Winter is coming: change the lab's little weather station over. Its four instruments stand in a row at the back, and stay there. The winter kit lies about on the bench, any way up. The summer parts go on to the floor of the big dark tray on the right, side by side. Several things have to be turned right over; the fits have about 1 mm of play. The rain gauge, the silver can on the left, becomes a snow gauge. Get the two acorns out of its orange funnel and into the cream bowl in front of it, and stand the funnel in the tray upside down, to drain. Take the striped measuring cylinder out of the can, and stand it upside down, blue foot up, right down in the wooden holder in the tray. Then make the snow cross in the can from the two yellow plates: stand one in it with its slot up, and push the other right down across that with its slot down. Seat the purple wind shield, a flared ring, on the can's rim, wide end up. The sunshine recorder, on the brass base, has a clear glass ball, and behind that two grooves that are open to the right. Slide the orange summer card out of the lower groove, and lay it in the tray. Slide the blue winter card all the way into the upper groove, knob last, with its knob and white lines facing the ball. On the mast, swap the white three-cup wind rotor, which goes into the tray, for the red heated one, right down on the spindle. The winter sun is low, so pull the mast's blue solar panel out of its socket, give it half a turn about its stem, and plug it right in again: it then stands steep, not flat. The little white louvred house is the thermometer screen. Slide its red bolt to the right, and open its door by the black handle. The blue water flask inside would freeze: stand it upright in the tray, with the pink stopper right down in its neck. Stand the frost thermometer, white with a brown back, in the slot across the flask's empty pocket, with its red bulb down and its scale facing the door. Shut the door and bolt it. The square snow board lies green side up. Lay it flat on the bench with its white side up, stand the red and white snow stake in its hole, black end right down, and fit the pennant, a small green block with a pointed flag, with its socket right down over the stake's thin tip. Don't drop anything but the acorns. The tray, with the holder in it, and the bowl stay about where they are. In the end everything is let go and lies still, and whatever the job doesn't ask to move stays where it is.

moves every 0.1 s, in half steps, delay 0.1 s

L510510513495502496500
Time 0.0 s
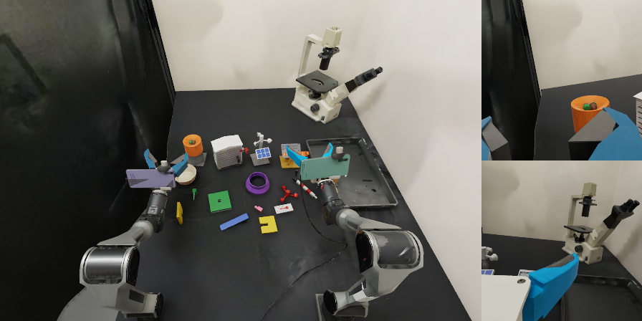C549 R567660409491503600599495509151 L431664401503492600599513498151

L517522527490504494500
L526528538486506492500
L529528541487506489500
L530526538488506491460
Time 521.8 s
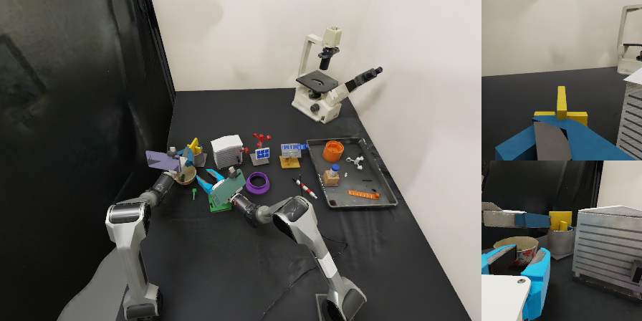C549 R456699400427508568569500573040 L445683429535498594594497465009

L496526500
L497528502
L497530502
L498528501
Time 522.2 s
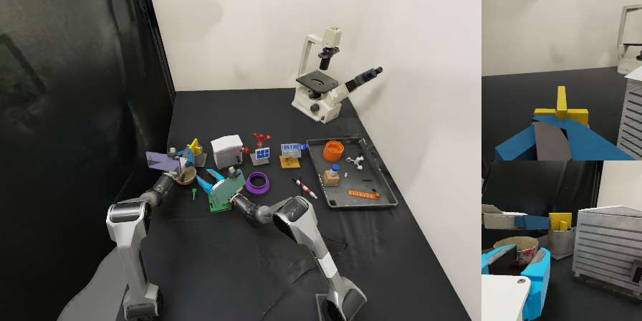C549 R456699400427508568569500573040 L445685429535498594594497465009

L497522499
L497516499
L497516499
L497518499
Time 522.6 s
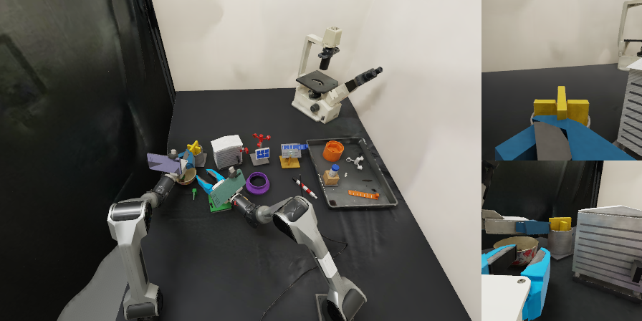C549 R456699400427508568569500573040 L445687429535499594594497465009

L498518501
L498514501
L497510499
L497508499
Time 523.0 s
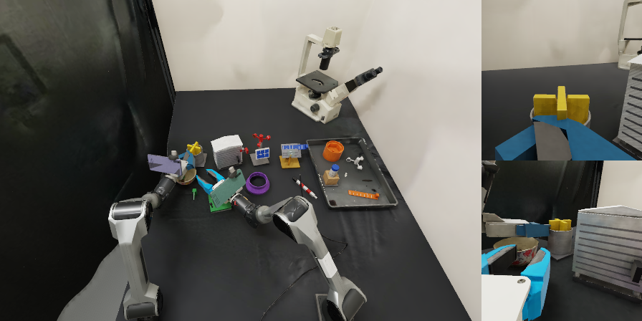C549 R456699400427508568569500573040 L445689429535499594594497465009

L497506499
L497506499
L497506499
L497506499
L497506499
L498506501
L498506501
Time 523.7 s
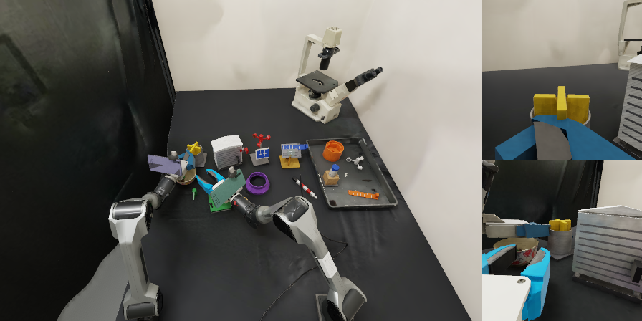C549 R456699400427508568569500573040 L445689429535498594594497465009

L498504501
L498504501
L498504501
L498506501500500500526
L498506501500500500526
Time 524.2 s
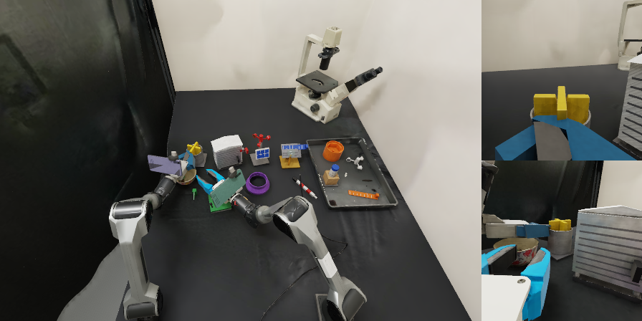C549 R456699400427508568569500573040 L445689429535498594594497465012

L494504490498500501517
L488500479
L484496470
L483488469
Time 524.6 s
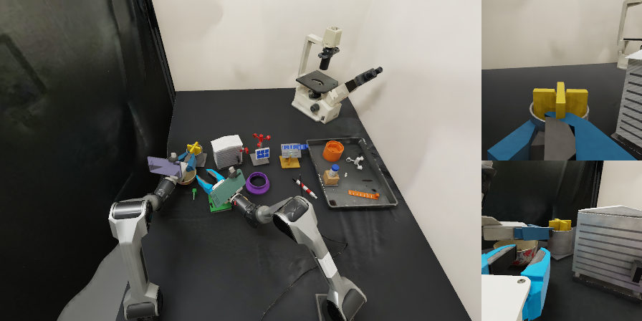C549 R456699400427508568569500573040 L444690427535499594594496465033

L485486469
L489486476
L491486480
L492488482
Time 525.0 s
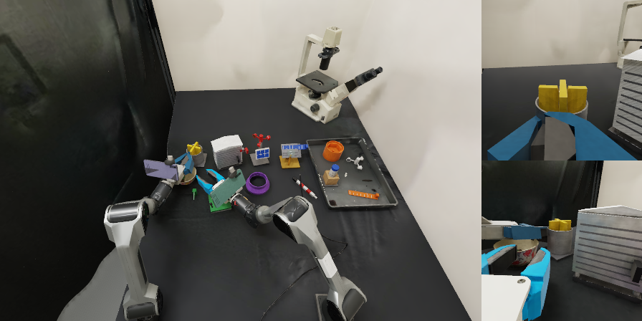C549 R456699400427508568569500573040 L442690423535499594594495465033

L494488481
L494488481
L492488482
L493490488
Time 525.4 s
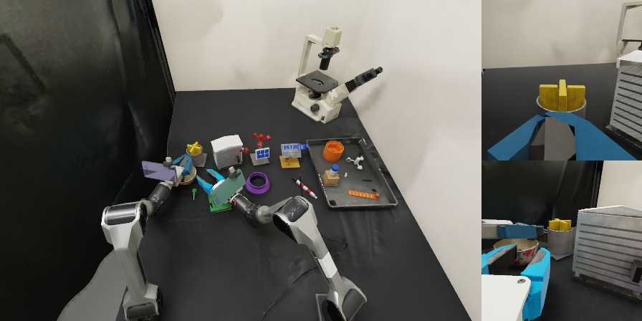C549 R456699400427508568569500573040 L441689421535499594594495465033

L496492493
L497492495
L498492497
L498492497
L498492497
L498492497
L498492497
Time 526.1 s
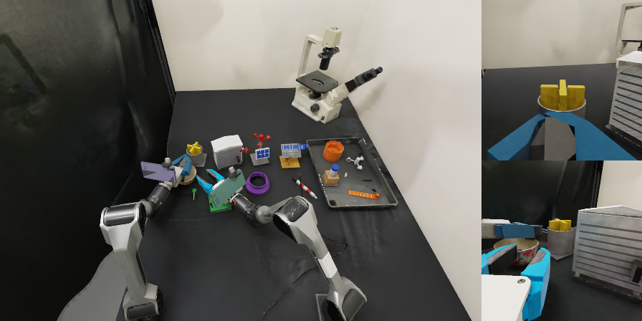C549 R456699400427508568569500573040 L441688420535498594594496465033

L498496497
hold
hold
hold
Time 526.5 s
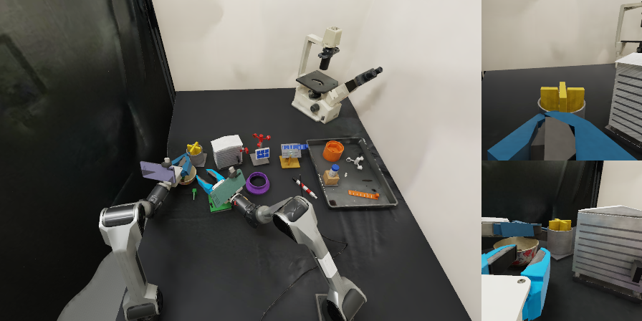C549 R456699400427508568569500573040 L441687419535498594594497465033

hold
R517498490499502498500 L490488487497494504500
R533498482495504496500 L483476473496490505500
R561496478493510492500 L471458468493480508500
R579486481492516490500 L458448470491470509500
R572486490495516491500 L463458479490472508500
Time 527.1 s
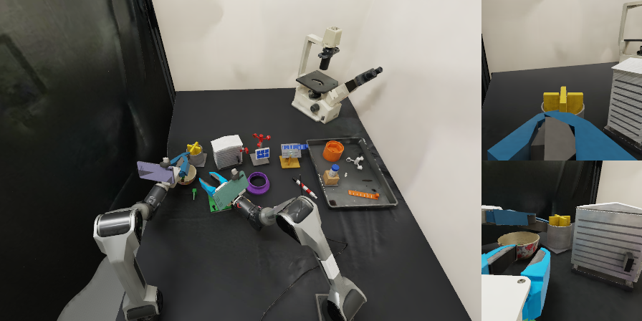C549 R459700397428511569569500572040 L440683415532500595595499468033

R577494494492518490540 L469462476489472504500
R584500495489520488540 L470464471487472501500
R592506493488520486540 L468464467486472499500
R595506491486522487537 L472468463484474493500
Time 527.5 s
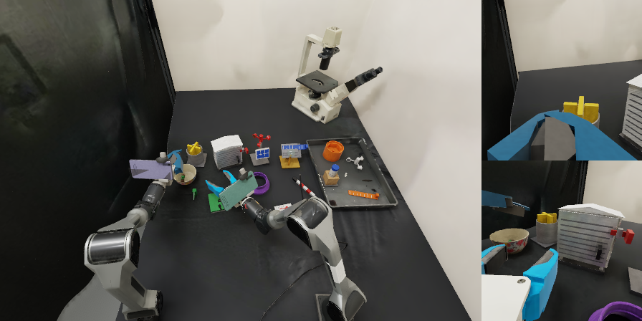C549 R471697395435517574575499566073 L434673411516505599599503484033

R597506490486522487524 L477472458483478489500
R593508487486520487509 L482478455481480486500
R595510486484520488500 L486482450480482484500
R596512483483520489500 L492484448479486479500
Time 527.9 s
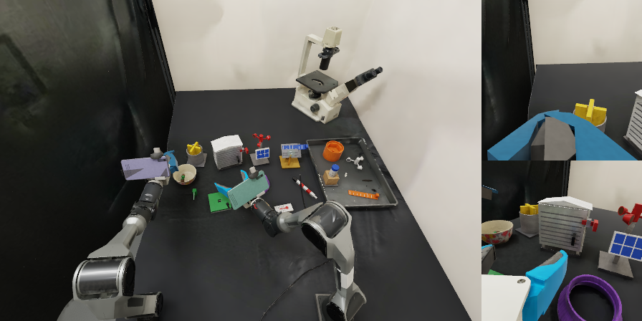C549 R485697393445526580582498557110 L429666404503511599600499497033

R593512483483520489500 L497480449481488478500
R595512482483518491500 L499478445482488476500
R596514479482518492500 L500478443480490472500
R587516479483516494500 L502482446481492474500
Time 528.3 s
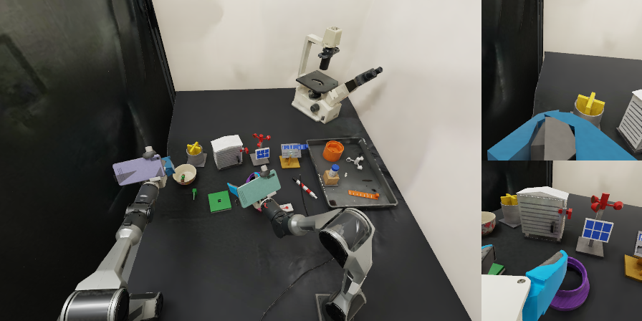C549 R500697391456535583588498548110 L427662394496521598599490506033

R580518479483516494500 L506484437479494470500
R579518477483516494500 L508484427477494467500
R560516480485512494500 L509488442481498474500
R547520490486508496500 L514488439481502474500
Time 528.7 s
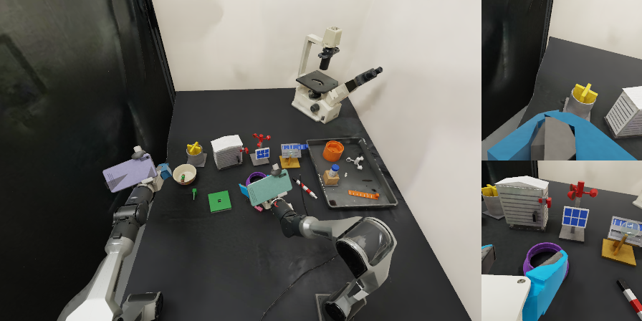C549 R514697388465543583592499539110 L427658382495533594596475513033

R537522498487508498500 L520488432480504472500
R530520500489506497500 L523488439483504477500
R514516504494504497500 L533482440486508478500
R505508509 L533482445487510480500
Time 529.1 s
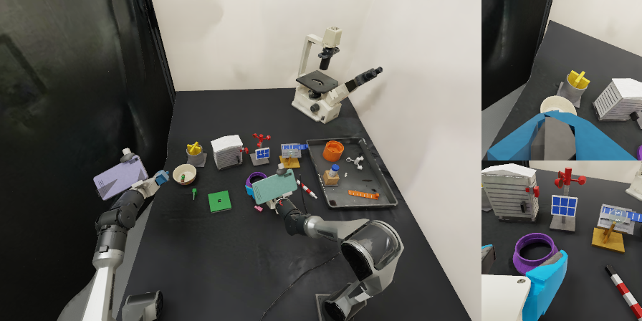C549 R520700388469548582594500535110 L428656373500541591593466516033

R501508511 L535482448488512479500
R501512506 L531486465491510484500
R502510503 L531486474493510488500
R499506503 L529484477497510490500
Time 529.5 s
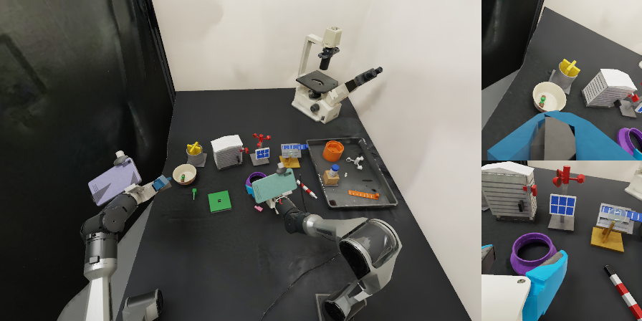C549 R521701389470549582594500534110 L431653365507546588590458514033

R499504503 L529484477497510490500
R499504503 L528484480498510492500
R499504503 L525484484498508492500
R501504502 L522488490499506494500
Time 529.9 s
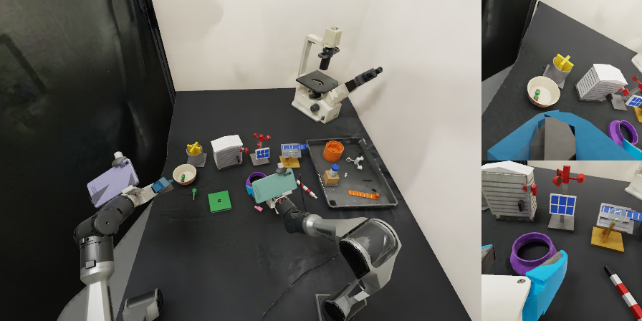C549 R521701389470549582594500534110 L434651361512547587589456512033

L522488490499506494500
L522486490499506494500
L523484487501508493500
L520486491501508493500
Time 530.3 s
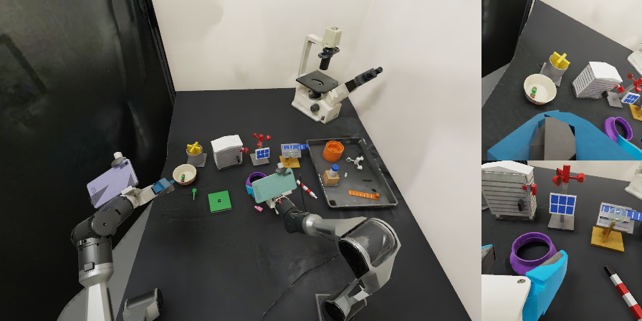C549 R521702389470549582594500534110 L435650360514547587588455511033

L518490495500506496500
L517494497500504496500
L515494498
L512494498
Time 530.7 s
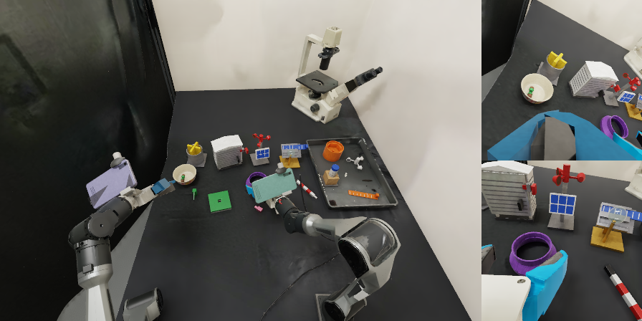C549 R521702389470550582594499534110 L436649359516546587588454509033

L511496499
L512496500
L512496500
L513496499
L512496500
L512496500
L512496500
L512496500
L512496500
R496504509498498501500 L512496500
R491510517498496501500 L512496500
R488514523498494501500 L511498499
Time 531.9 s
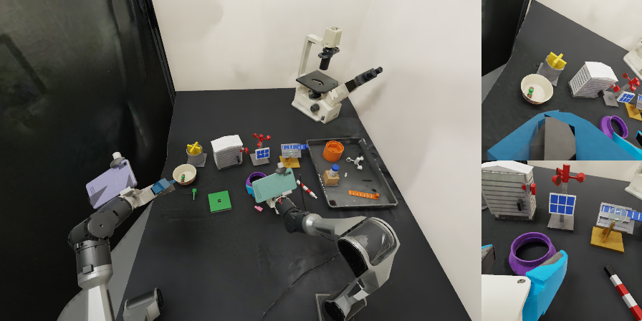C549 R521702390470549582594500535110 L436648359516546587588454509033

R487518521500492500500 L509500500
R489512513500494500500 L507502501
R491508512 L505502502
R491504517 L504500500
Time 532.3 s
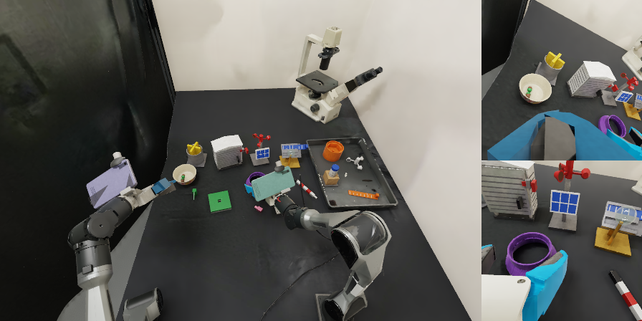C549 R519705393467550580593500538110 L437648358516546587588453508033

R492502518 L504500500
R494502515 L504500500
R496502514 L503500501
R495504516 L503500501
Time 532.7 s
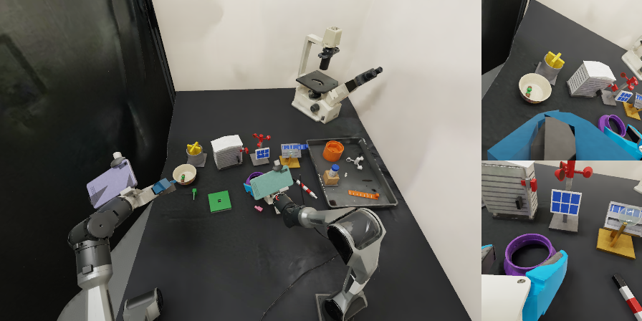C549 R518706395467550580592500538110 L437648358516546587588453508033

R496502514
R496500509
R497498504
R499496503
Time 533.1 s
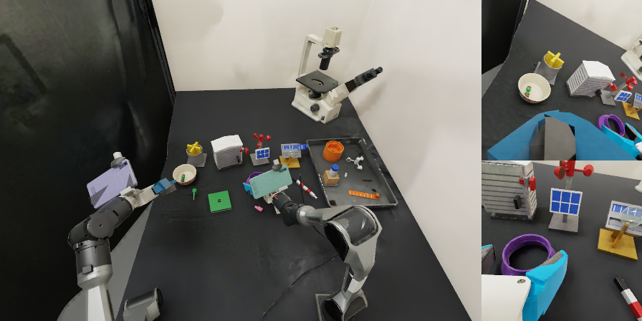C549 R518707397467550580593500538110 L437648358517546587588453508033

R499496503
R498496501
R499496503
R499496503
R498496501
R498496501
R498496501
R498496501
R498496501
R498496501
R498496501
R498496501
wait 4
R501498502500500500492
R501496502500500500492
R501490502500500500485
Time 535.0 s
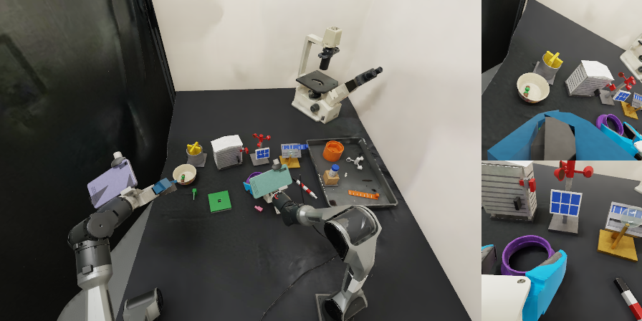C549 R517707397467549580593500538105 L438648358517546587588452508033

R502482499500500500485
R502476499498500501485
R503470498500500500485
R503468498499500498485
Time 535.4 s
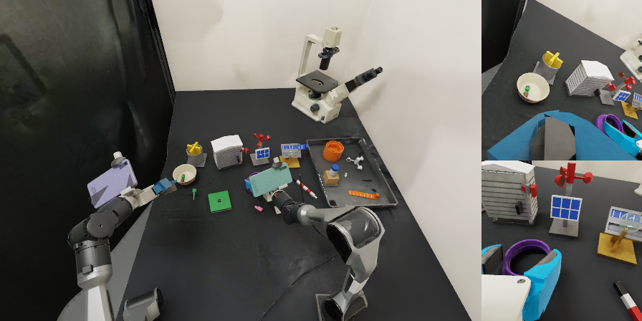C549 R517704397466549580592500538084 L438648358517546587588452508033

R506464499499500498485
R504472500500500500492
R503482501500500500492
R504492500500502500492
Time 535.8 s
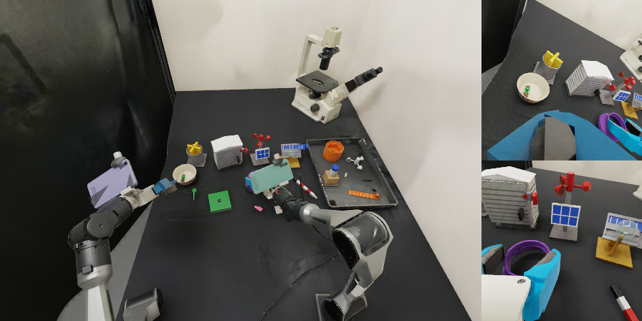C549 R517700397466549580592501538082 L438648358517546587588452508033

R505496502
R504494500
R500492500
R500494500
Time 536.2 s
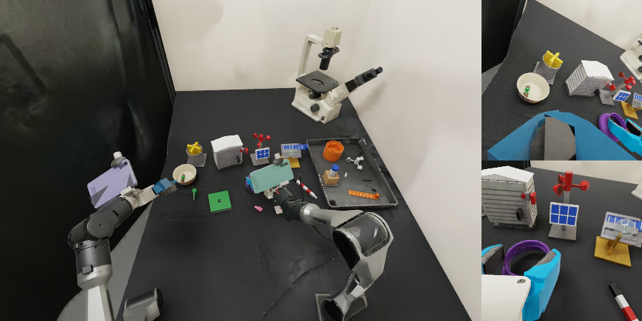C549 R518700397467550580593501537082 L438648358517546587588452508033

R500492500
R500492500
R500492500
R500492500
R500492500
R500494500
R500476500498502505490 L514500504502500495500
R503458501498504508490 L524502507504498486500
R503448501492510518490 L542504513509494475500
